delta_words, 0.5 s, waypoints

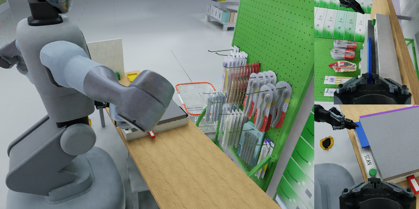R -145 688 874, -9 76 64, 99 0 14, 0. L -234 716 1093, 96 9 -28, -11 99 -5, 9. Camera 1229, 0 54 84, 100 0 0

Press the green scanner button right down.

R left 5 down 20 away 32 tipaway 0 L right 0 tipaway 0 close 1
